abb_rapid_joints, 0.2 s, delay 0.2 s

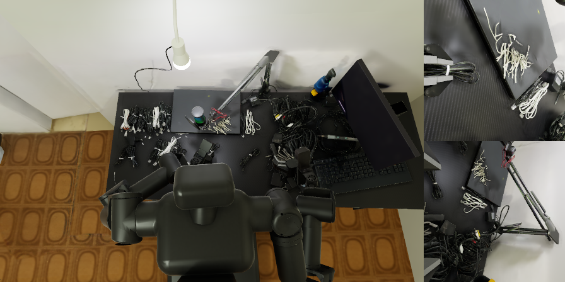R joints 54 -8 -42 -158 -23 48 31, 256 -335 257, 79 20 -58, 26 -97 1, 107. L joints -12 31 -56 -115 50 47 37, 322 -16 47, 53 -37 -77, -57 -82 0, 16. Camera -32 -32 1389, 29 0 -96, -4 -100 -1
T_ROB_R: MoveAbsJ [53.8,-8.4,-41.9,-158.5,-22.5,48.0,30.7], vmax, fine, tool0;
T_ROB_R: g_MoveTo 106.6;
T_ROB_L: MoveAbsJ [-11.8,30.9,-56.1,-114.8,49.6,46.5,37.0], vmax, fine, tool0;
T_ROB_L: g_MoveTo 16.1;

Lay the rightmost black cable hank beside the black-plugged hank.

T_ROB_L: MoveAbsJ [-11.6,30.8,-55.5,-116.5,50.6,47.8,38.3], vmax, fine, tool0;
T_ROB_L: g_MoveTo 0.0;
